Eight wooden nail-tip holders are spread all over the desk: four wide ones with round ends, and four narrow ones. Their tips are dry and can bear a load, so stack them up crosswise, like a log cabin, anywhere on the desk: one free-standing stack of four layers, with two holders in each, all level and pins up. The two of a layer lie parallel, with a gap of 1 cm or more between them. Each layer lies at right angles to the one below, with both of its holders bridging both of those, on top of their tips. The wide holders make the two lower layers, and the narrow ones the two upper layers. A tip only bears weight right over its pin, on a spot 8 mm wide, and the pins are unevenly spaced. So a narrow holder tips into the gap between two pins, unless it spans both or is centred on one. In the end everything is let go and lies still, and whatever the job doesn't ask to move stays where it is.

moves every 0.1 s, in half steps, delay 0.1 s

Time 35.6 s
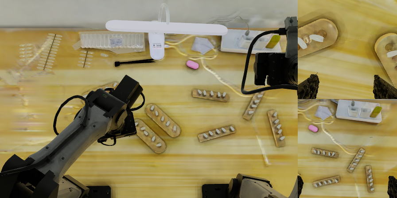C573 R574669320499589546600500503094 L478730292500600498598500519061

L447486492502566500500
L450488494502566500500
L452490494502566500500
L457490493502566500500
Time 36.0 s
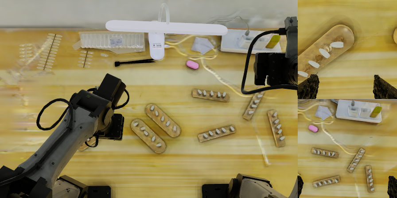C573 R574669320499589546600500503094 L470730292500600498600500490061

L459490493502566500500
L463492494502566500500
L466492494502564500500
L476492495502550500500
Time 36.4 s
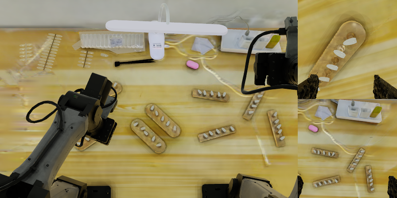C573 R574669320499589546600500503094 L464730292500600498593499462061

L480492498504548500500
L480492498504550500500
L482492498504540500500
L482492500506544501500
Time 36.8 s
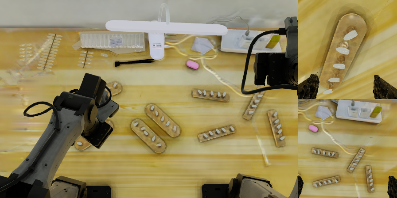C573 R574669320499589546600500503094 L462731291500600497582498442061

L484494500506548501500
L484496500506548499500
L487498505506546499500
L491496507508532499500
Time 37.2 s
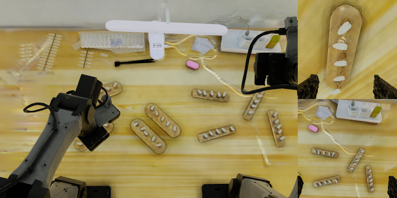C573 R574669320499589546600500503094 L460732290500600495568496427061

L495492509510522499500
L495490511510512499500
L497490512510506499500
L497488512510502499500
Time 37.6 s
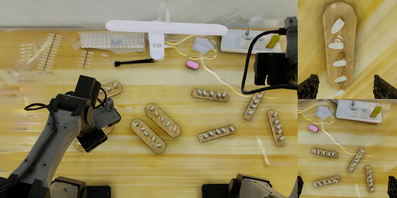C573 R574669320499589546600500503094 L459733290500600495560496420061

L497488510508502499500
L495490507508500501500
L497494506
L498498504
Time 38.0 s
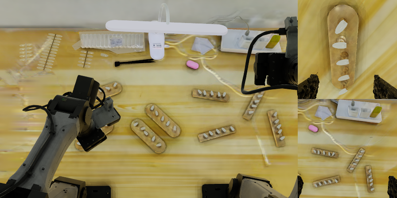C573 R574669320499589546600500503094 L459731291501600498559498419061

hold
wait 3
L502518504
L503538506
L505552505
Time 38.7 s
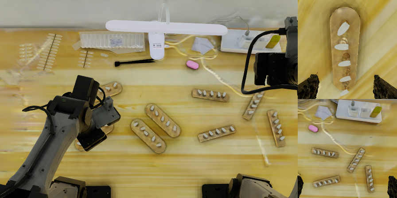C573 R574669320499589546600500503094 L459732291501600500559499419061

L505558507
L505550509
L505540511
L503526508
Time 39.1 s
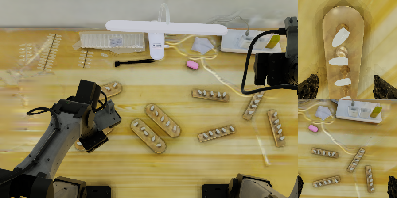C573 R574669320499589546600500503094 L459739291500600499559499419061

L503516506
L502510502
L502510498
L500510496
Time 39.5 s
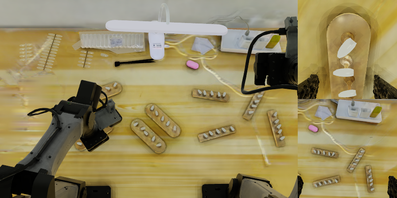C573 R574669320499589546600500503094 L459741293501600501559501419061

L501510494494500501500
L501508494
L500504496
L502500498498500500465
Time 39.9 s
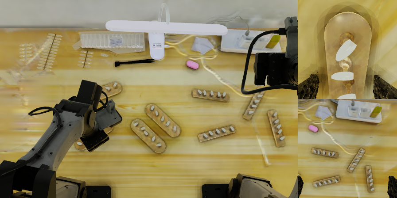C573 R574669320499589546600500503094 L459742292500600499559499419061

L502500498500500500465
L502500498500500500482
L500500498500500500491
L500500498500500500491
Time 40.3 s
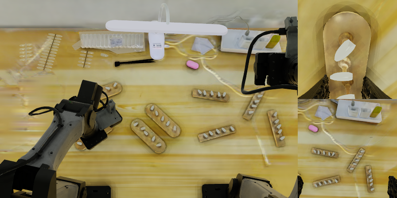C573 R574669320499589546600500503094 L459742292500600499560499420035

L500500498500500500491
L502478498
L506458499
L538434499
L568414506502496500490
L588424506502492498490
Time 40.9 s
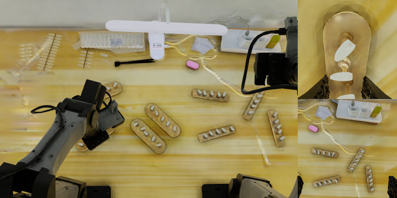C573 R574669320499589546600500503094 L463739292500600498558499418035

L585444500500484498490
L580464491496480500490
L553476494494480501490
L556480501496480500490
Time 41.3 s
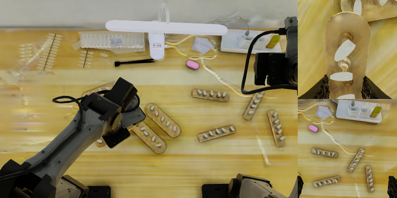C573 R574669320499589546600500503094 L477732292500600500558500418035

L566478504498480500490
L584478504500484500490
L592480505500482498490
L588480506500478498490
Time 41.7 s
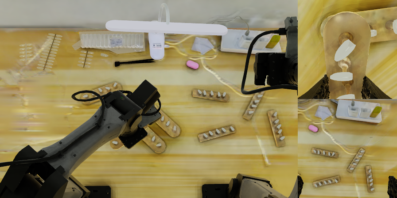C573 R574669320499589546600500503094 L489731291499600499562500421035

L570482506500480498490
L564484508500480498490
L556486507500482498490
L552486506498484500490
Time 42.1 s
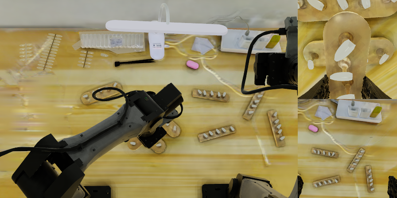C573 R574669320499589546600500503094 L500730292499600499567500426035

L538486505498488500490
L532488506498490500490
L526490503498492500490
L528490503498494500490
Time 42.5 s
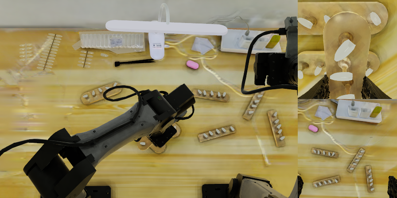C573 R574669320499589546600500503094 L506730292499600499571500429035

L526490503
L522488505
L520492504
L522494505
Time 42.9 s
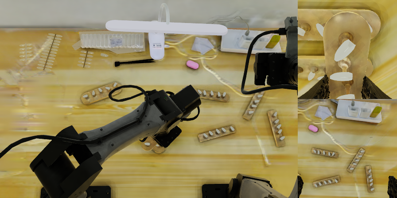C573 R574669320499589546600500503094 L509731292499600499572500430035

L524498503
L522494505
L517490506
L515488510
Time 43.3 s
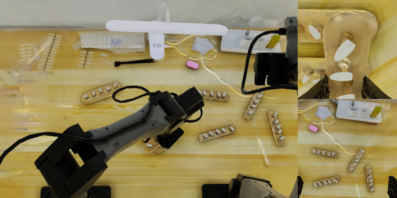C573 R574669320499589546600500503094 L510732291497600498572500430035

L515488510
L515488510
L515488510
L511490507
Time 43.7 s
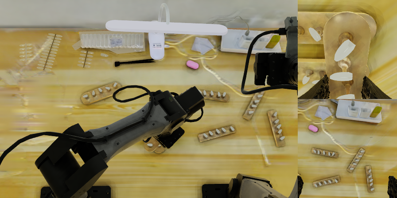C573 R574669320499589546600500503094 L511731292498600499572500430035

L504494500
L500498498
hold
hold
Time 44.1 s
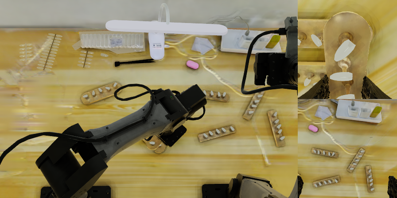C573 R574669320499589546600500503094 L512730293499600499572500431035

hold
hold
hold
hold
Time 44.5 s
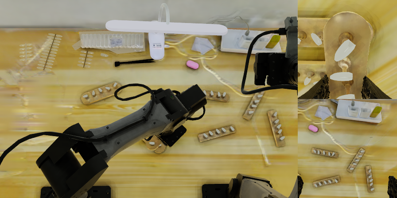C573 R574669320499589546600500503094 L512730292499600499572500431035

hold
L500508498500498498490
L499516494
L499524494
L499530492
L499532492
L501530494
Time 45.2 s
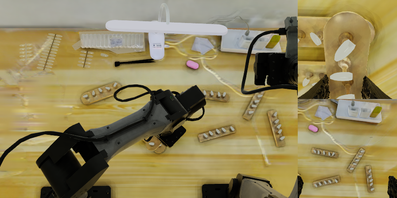C573 R574669320499589546600500503094 L511731292499600499573500431035

L501524494
L501520494
L499518494
L499516494
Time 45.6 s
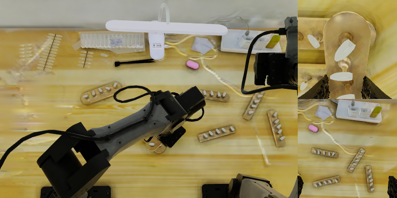C573 R574669320499589546600500503094 L511733292499600499573500432035

L499518492
L499512494
L502506496
L502502498
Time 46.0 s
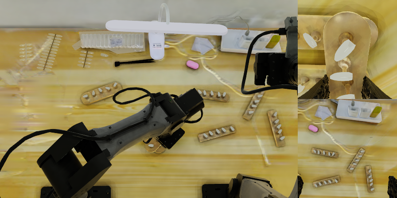C573 R574669320499589546600500503094 L511735292499600499573500431035

L502502498500500500518
L500502498500500500518
L498500498500500502513
hold
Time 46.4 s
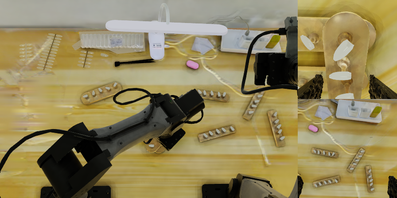C573 R574669320499589546600500503094 L512735291500600499573500431052

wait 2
L498478500
L498456500
L483436510
L471420525
L447432540502502498500
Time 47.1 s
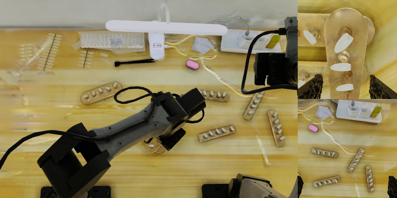C573 R574669320499589546600500503094 L511732291498600498573500431052

L427444552502506496500
L419458557502510496500
L441468537502512496500
L442480531502520498500
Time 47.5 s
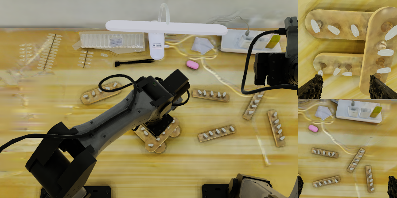C573 R574669320499589546600500503094 L502727299498600498574500433052

L436488533502526498500
L420492543502528498500
L437488537504522497500
L443488540507526495505
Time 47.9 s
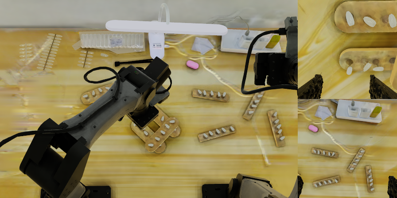C573 R574669320499589546600500503094 L493728304498600496570499428052

L442490543507530495505
L433494552507532495500
L424498559507532495500
L427502558506536497500
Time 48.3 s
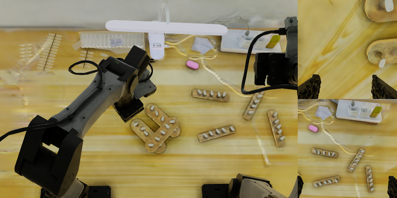C573 R574669320499589546600500503094 L482729311498600496562498422057

L442504549506534497500
L448506546504536498505
L454502545504534498505
L456500545506532499500
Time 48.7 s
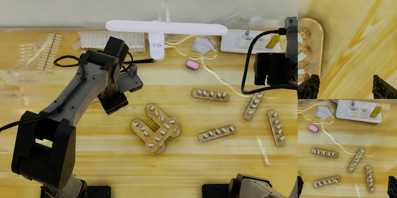C573 R574669320499589546600500503094 L472731316499600496551497414060

L471492543508524497500
L475488541508520497500
L477488540508516499500
L475490539508514499500
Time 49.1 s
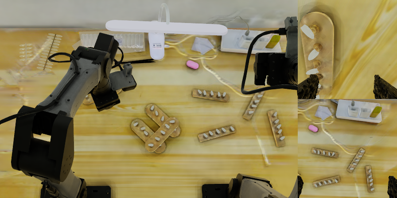C573 R574669320499589546600500503094 L468732319499600496542496410061

L476490535508512499500
L482488532508510499500
L482488532508506499500
L480490532506504499500
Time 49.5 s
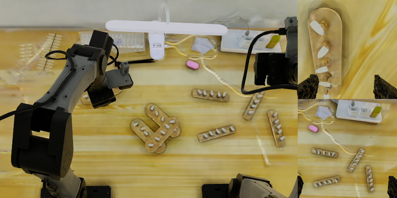C573 R574669320499589546600500503094 L465733321499600496538496408061

L478490534506502499500
L480490532506502499500
L485488526508504499500
L491486523508504499500
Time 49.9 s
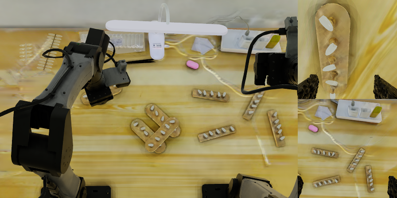C573 R574669320499589546600500503094 L463733322500600496538496408061

L491486523506502499500
L491486521506502499500
L491486521506502499500
L492490515
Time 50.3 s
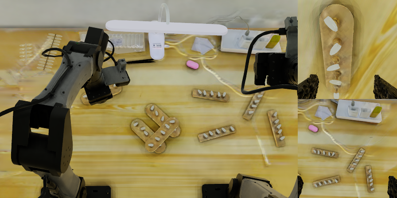C573 R574669320499589546600500503094 L463733323500600497537497407061

L495494509
L500496504
hold
hold
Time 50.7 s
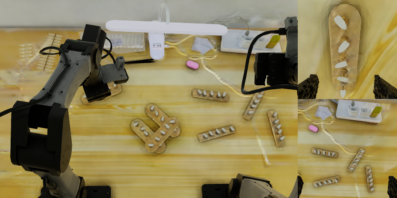C573 R574669320499589546600500503094 L462732325500600499537499407061

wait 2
R504512497498500500491 L504518500
R509524491496498500491 L506536503
R518548482490496499487 L508550503
R529562477488494499491 L508560497
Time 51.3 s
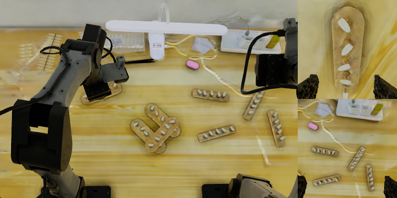C573 R574672319499590543600500503084 L462733327500600500537500407061

R533568476490494499486 L507556491
R531568476492490499491 L503548488
R522548484496490500495 L503534490
R522548486498488500491 L503526488
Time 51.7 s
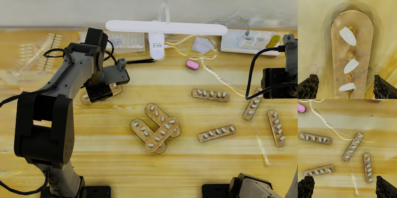C573 R580685314499595532600500503069 L463739327500600500537500407061

R524552485498488500491 L503520488
R520550484498490500495 L502520484
R522552483496490500490 L502520482
R524556485496490498490 L502518480494498501500
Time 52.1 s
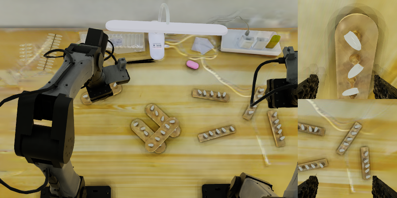C573 R584694311498596527600500505059 L463740328501600501537501407061

R520548484498492500495 L500514484
R522554483496490500500 L501508490
R528558483494490497500 L502504496
R524554485494492499500
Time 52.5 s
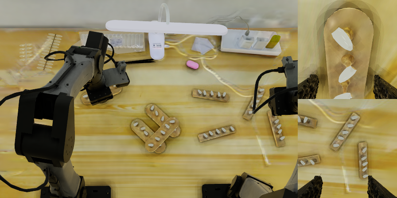C573 R587703307498598522600500508052 L462742326500600499537499407061

R524562481492490499500
R531570479488490499500
R524558483488492499500
R526558481486492498500 L500500498500500500465
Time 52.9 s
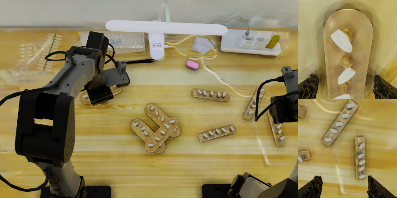C573 R591712304497598518599501510052 L463742326500600499538499407061

R528560481486492496500 L498500498500500500465
R532570472480492496500 L502478498500500500482
R530572469478492495500 L504454497500500500491
R527556475480492496500 L526438485500496500491
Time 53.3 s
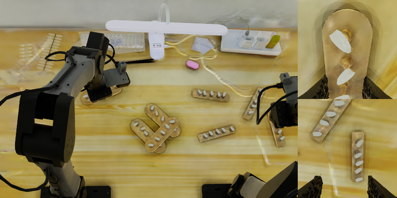C573 R594720302496599511599502513052 L463742326500600498538498408036

R525546477483492494500 L547422475502494500491
R521538478482494496500 L557414475506490501490
R515536476484494496500 L566418474508482499490
R513532475486496498500 L566430472506472499490
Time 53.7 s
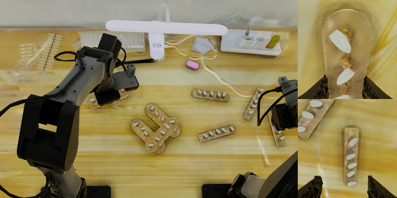C573 R597726301499600506599500516052 L471737321499600496538497408036

R511530473486496498500 L571442466506468499490
R509524477488498499500 L549450480506472499490
R507524477490498501500 L551452480508468499490
R505526476490498501500 L555454478508464499490
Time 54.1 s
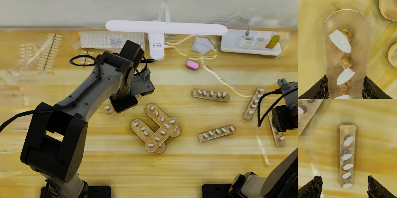C573 R599729301500600503599499517052 L481734315498600495547497412036

R505526476490500501500 L557456479508466497490
R503522478490500501500 L559456479508466497490
R502516480492500501500 L550456486511462495490
R500514480492500503500 L548456490511464495490
